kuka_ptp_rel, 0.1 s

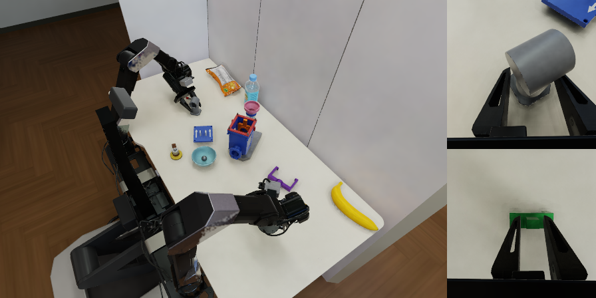R joints -15 96 -61 38 25 -53, 291 -325 67, 37 35 -86, 69 -72 0, 28. L joints 15 124 -73 41 -60 90, 354 279 33, 22 -84 -50, -97 -26 0, 50. Camera -15 -563 831, 34 54 -77, 85 -53 0

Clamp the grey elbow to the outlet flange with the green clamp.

R: GRIP(28.0)
L: PTP_REL {A1 0.01, A2 0.12, A3 -0.22, A4 0.34, A5 -0.02, A6 -0.01}
L: GRIP(50.9)
